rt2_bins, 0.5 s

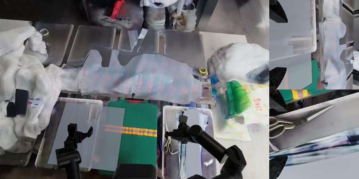R 366 -304 54, 1 1 -100, -36 -93 -1, 105. L 470 342 127, 77 -20 -60, -22 -97 3, 105. Camera 39 8 1425, 48 -2 -88, -3 -100 1

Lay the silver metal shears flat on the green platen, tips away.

0 130 142 125 128 128 128 0 128 128 128 128 128 128 0
